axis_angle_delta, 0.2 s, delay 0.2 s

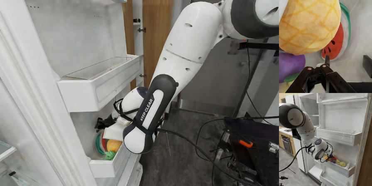R 766 32 82, 67 1 -75, 61 57 55, 61. Camera 414 370 521, 36 -82 -45, -92 -38 -3

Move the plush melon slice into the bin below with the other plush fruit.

position: -9.1 -0.3 6.7; rotation: 0.12 0.98 0.14 1.9; gripper: 7.4
